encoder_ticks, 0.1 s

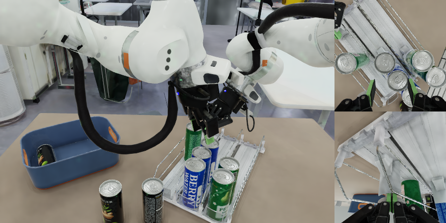R joints 4 30 8 -92 35 107 60, 594 -142 73, -29 55 -79, -89 -46 0, 0. L joints -48 3 -2 -114 -7 133 22, 391 -95 191, 11 -27 -96, -92 -39 0, 63. Camera -153 9 562, 87 -1 -49, 0 -100 3
2097,2395,2142,1001,2443,3265,2735,0,1507,2077,2022,748,1970,3566,2299,63

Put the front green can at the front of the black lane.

2097,2395,2142,1001,2443,3265,2735,0,1479,2104,2007,802,2025,3474,2201,63
